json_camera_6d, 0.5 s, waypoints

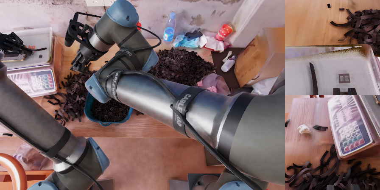R -259 -111 618, -71 32 63, 0 -89 45, 21. L -542 -204 776, 70 27 66, 7 90 -44, 12. Camera 750, 1 -44 -90
{"right": {"position": [-0.259, -0.111, 0.618], "rotation": [-0.704, -0.315, -0.636, -0.003, -0.895, 0.446], "gripper": 0.021}, "left": {"position": [-0.542, -0.204, 0.776], "rotation": [0.713, -0.354, -0.605, 0.072, 0.895, -0.440], "gripper": 0.012}}

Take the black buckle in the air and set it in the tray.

{"right": {"position": [-0.259, -0.110, 0.618], "rotation": [-0.704, -0.315, -0.637, -0.004, -0.895, 0.446], "gripper": 0.022}, "left": {"position": [-0.541, -0.201, 0.782], "rotation": [0.712, -0.357, -0.605, 0.074, 0.895, -0.441], "gripper": 0.000}}
